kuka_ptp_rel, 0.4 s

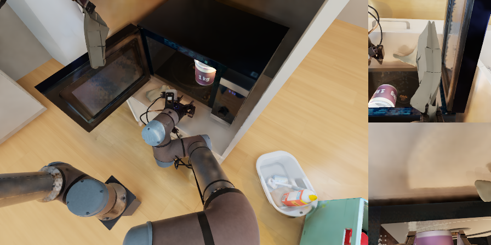R joints 137 -51 96 -191 -122 27, 544 275 430, 87 16 -46, -12 99 11, 49. L joints 102 -106 74 -85 -95 12, 391 492 845, 47 0 -88, 0 100 1, 9. Camera 152 7 1094, 38 28 -88, 59 -81 0

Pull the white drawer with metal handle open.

R: PTP_REL {A1 -0.69, A2 -0.52, A3 15.81, A4 -22.14, A5 11.87, A6 14.32}
R: GRIP(49.3)
L: GRIP(0.2)
